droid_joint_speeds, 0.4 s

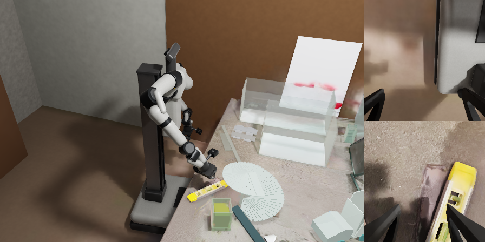R joints -56 100 -86 -103 30 -10 -36, 318 -401 61, 28 37 -89, 87 -48 7, 55. L joints 59 60 6 -117 48 40 14, 74 304 -278, 1 0 -100, 0 -100 0, 89. Torso joints 585. Base. Camera 432 -1647 1249, -17 81 -56, 98 20 0

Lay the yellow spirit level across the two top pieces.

[0.09, 0.06, 0.00, 0.25, 0.34, -0.08, -0.04, 0.37, 0.00, 0.00, 0.00, 0.00, 0.00, 0.00, 0.00, 0.00, 0.000, 0.000, 0.000, 0.000]
